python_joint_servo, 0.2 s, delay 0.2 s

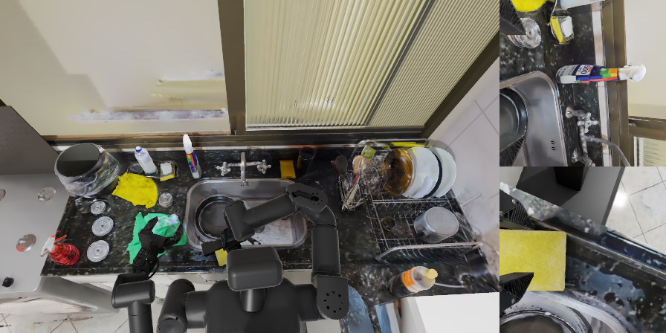R joints -99 -9 91 -118 -88 76 6, 242 96 194, -7 17 -98, 93 36 -1, 53. L joints 33 18 52 -157 44 55 -24, 370 331 316, 91 -27 -30, -28 -96 1, 108. Camera -93 9 1408, 55 -2 -84, -4 -100 0
right.servo_j([-1.727, -0.163, 1.595, -2.062, -1.538, 1.324, 0.111])
right.gripper.move(0.053)
left.servo_j([0.578, 0.322, 0.900, -2.739, 0.772, 0.967, -0.425])
left.gripper.move(0.108)

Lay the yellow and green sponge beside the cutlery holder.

right.servo_j([-1.759, -0.185, 1.584, -2.068, -1.515, 1.326, 0.170])
right.gripper.move(0.088)
